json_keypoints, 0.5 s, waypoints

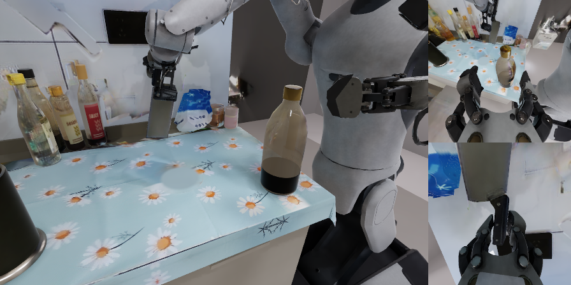R 506 -369 237, -1 -86 -51, 98 -11 16, 29. L 293 151 275, 28 -93 -23, -96 -29 0, 83. Camera 651 400 366, -38 -81 -45, -91 41 3
{"right": {"points": [507.8, -265.9, 298.8, 481.9, -366.0, 233.1, 530.2, -371.6, 241.2]}, "left": {"points": [259.2, 263.0, 302.5, 243.6, 136.2, 275.1, 342.3, 165.9, 275.5]}}

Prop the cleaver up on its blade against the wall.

{"right": {"points": [514.3, -273.3, 297.3, 507.3, -379.0, 239.9, 527.2, -379.5, 242.0]}, "left": {"points": [259.3, 263.0, 302.6, 243.7, 136.3, 275.0, 342.2, 165.9, 275.3]}}
